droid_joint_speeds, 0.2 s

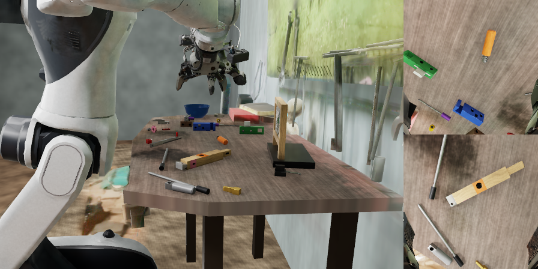R joints 7 -26 -5 -119 -9 -44 51, 310 -112 227, -10 56 -82, 98 17 0, 120. L joints -27 -48 33 -110 4 2 -47, 436 126 195, 30 -21 -93, -89 -41 -19, 120. Camera 214 -1083 336, 10 97 -24, 99 -11 0

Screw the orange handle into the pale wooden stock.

[0.00, 0.00, 0.00, 0.00, 0.00, 0.00, 0.00, 0.00, -0.55, -0.06, 0.89, -0.14, -0.27, -0.30, 0.41, 0.00]
